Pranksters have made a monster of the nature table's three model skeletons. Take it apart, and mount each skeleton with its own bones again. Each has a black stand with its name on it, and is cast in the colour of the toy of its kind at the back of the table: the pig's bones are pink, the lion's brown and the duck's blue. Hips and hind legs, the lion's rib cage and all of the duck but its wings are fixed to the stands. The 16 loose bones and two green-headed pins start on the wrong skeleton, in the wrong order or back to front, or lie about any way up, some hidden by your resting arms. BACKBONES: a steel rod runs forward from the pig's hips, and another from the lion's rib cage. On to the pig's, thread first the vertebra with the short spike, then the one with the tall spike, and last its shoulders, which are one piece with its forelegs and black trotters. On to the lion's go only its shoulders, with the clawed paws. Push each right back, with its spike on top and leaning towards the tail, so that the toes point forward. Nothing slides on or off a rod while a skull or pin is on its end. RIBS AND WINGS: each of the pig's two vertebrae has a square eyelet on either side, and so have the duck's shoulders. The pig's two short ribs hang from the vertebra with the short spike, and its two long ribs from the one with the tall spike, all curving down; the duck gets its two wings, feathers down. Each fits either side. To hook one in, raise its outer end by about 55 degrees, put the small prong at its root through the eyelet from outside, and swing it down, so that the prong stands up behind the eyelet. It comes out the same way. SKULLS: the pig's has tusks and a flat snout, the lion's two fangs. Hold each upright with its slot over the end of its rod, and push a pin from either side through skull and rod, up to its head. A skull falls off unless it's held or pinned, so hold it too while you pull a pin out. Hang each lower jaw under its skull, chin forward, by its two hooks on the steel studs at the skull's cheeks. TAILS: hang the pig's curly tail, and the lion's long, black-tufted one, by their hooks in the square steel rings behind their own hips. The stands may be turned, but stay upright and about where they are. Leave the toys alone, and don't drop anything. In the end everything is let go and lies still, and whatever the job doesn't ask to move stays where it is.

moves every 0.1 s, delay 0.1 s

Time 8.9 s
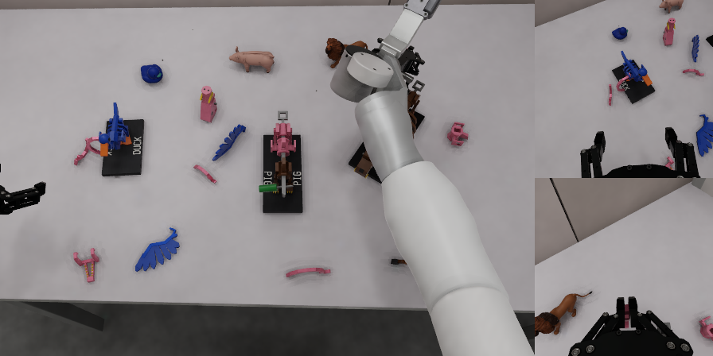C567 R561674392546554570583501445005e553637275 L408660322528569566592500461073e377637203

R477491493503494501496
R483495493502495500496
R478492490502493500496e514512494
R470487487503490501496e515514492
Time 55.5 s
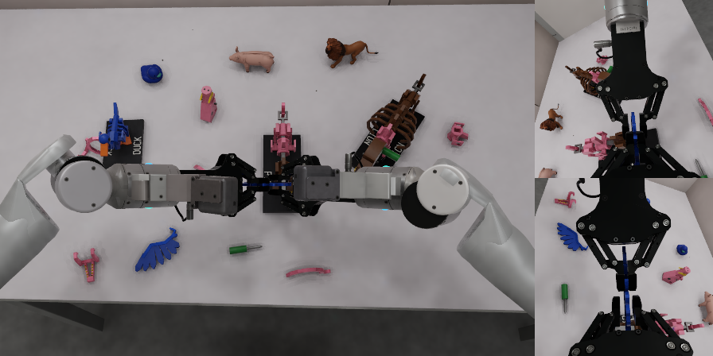C567 R499669322418551525502458591015e608638247 L499664320584550522499542409004e388631249

R497500502500500500495
R499500501501500500487
R500500501501500500489
R500500500500500500495
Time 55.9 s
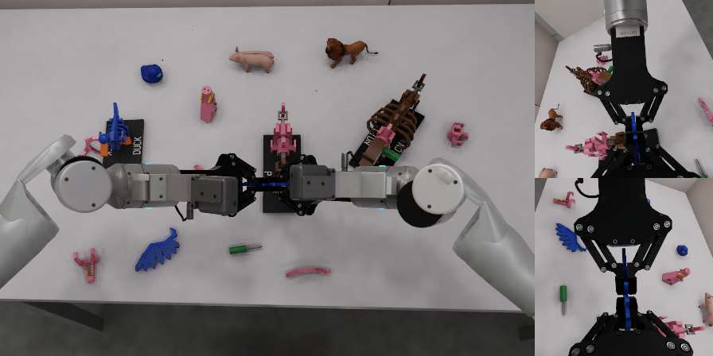C567 R498669322418551525502458591005e608638248 L499664321584550522499542409004e388631249

R500500500500500500495
R500500500500500500495
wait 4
L500500500500500500514
L500500500500500500510
L500500500500500500507
hold
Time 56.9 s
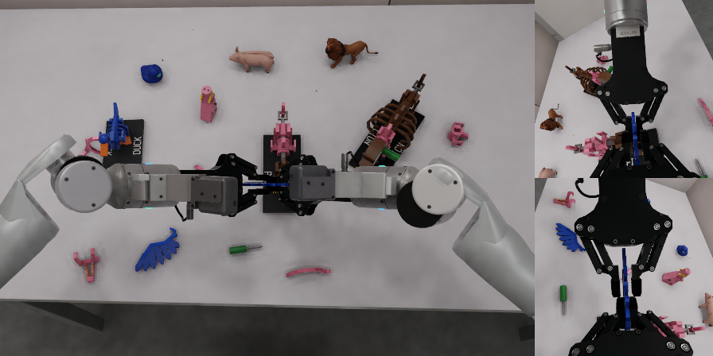C567 R498670322418551525502458591005e608638248 L499665321584550522498542409013e387631249

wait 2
L489493496
L478486493
L472482494
L473482494
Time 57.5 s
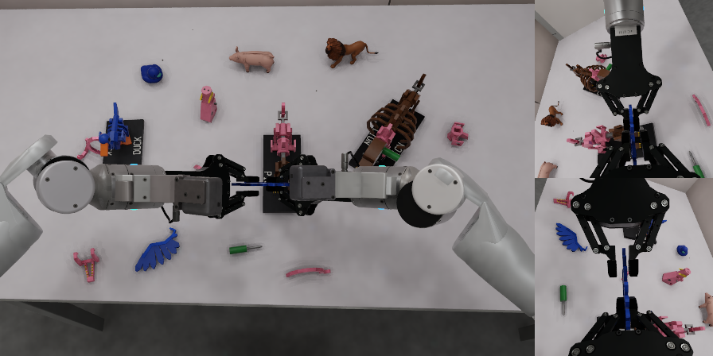C567 R498670322418551525502458591005e608638248 L493662319584550521498541409013e385629246

L484489497
L494495500
L500498499
L500498499
